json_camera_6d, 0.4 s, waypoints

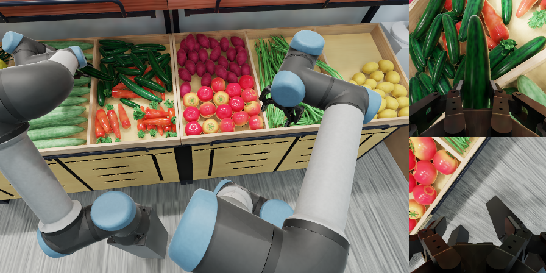R 242 -67 807, -3 56 83, 72 59 -37, 85. L -532 -301 1064, 48 9 87, -37 92 11, 34. Camera 1539, 2 -53 -85
{"right": {"position": [0.242, -0.067, 0.807], "rotation": [0.696, -0.587, 0.414, 0.718, 0.589, -0.372], "gripper": 0.085}, "left": {"position": [-0.532, -0.301, 1.064], "rotation": [0.791, 0.382, -0.478, -0.375, 0.920, 0.115], "gripper": 0.034}}

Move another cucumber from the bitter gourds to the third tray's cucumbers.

{"right": {"position": [0.242, -0.067, 0.807], "rotation": [0.696, -0.587, 0.414, 0.718, 0.589, -0.372], "gripper": 0.085}, "left": {"position": [-0.428, -0.259, 1.065], "rotation": [0.533, 0.728, -0.431, -0.734, 0.651, 0.192], "gripper": 0.017}}
